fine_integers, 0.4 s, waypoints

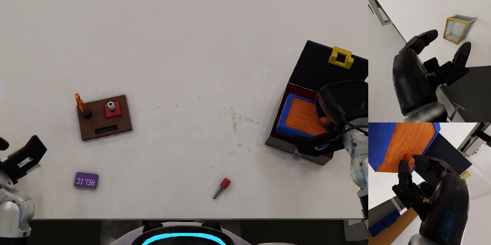R 283 -291 100, 4 -14 -99, 95 31 -1, 11, tips 6 76 129, 5 95 124, -40 44 61. L 223 333 58, 15 -20 -97, -82 -57 -1, 58, tips -6 -52 133, -7 -119 135, -41 -42 56. Camera 0 -15 874, 34 0 -94, -2 -100 -1
28321,-29134,10026,17816,24424,-1386,1135,616,7569,12854,500,9469,12425,-4016,4430,6092,22309,33324,5840,26655,-14019,3522,5774,-602,-5199,13265,-739,-11936,13536,-4081,-4186,5579

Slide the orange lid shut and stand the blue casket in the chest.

28412,-28922,8082,17817,24485,-1364,0,620,7609,12840,494,9494,12434,-4016,4431,6090,22312,33298,5838,26640,-14005,3529,5380,-605,-5181,13266,-743,-11952,13537,-4081,-4186,5577
